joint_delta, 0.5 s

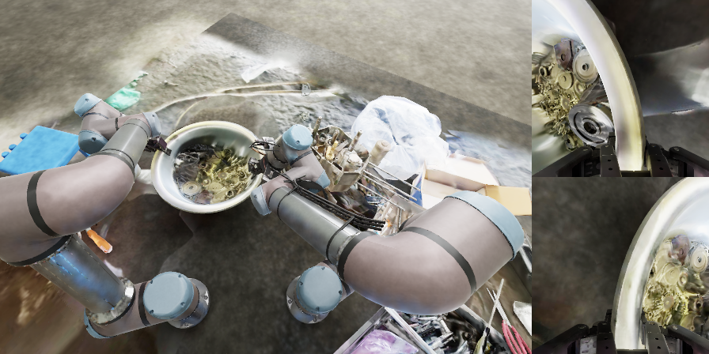R joints -24 -81 -135 -35 106 54, 401 -40 142, 14 39 -91, 31 85 42, 30. L joints 138 -74 103 -115 -120 28, 529 323 142, 5 -50 -86, 25 85 -47, 30. Camera -105 -47 974, 52 -3 -85, -3 -100 1

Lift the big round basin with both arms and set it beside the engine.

R495446548514501501470 L507550425527500514470
